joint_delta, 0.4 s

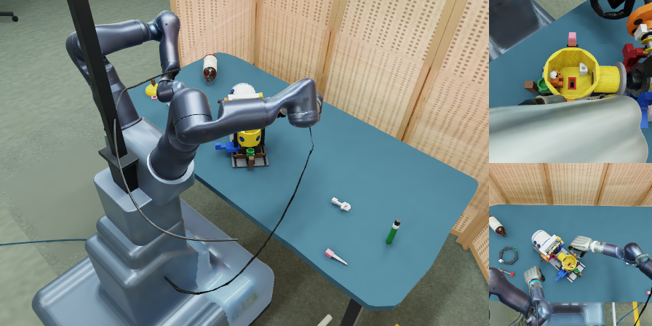R joints 63 -80 25 -57 15 -32 -92, 437 -37 136, -50 37 -78, 62 78 -2, 12, tips -9 95 112, -27 107 145, -30 77 98, -43 78 81, -58 81 72. L joints -88 -94 -15 -113 -45 94 16, 324 141 81, 8 -42 -91, 77 60 -21, 0, tips -5 95 105, 15 101 142, 17 78 90, 32 83 76, 51 85 69. Camera -399 -758 994, 52 50 -69, 70 -71 1

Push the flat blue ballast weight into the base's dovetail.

R500500500500500500500488t500500500i500500500r500500500 L393320426675387623464500t500500500i500500500
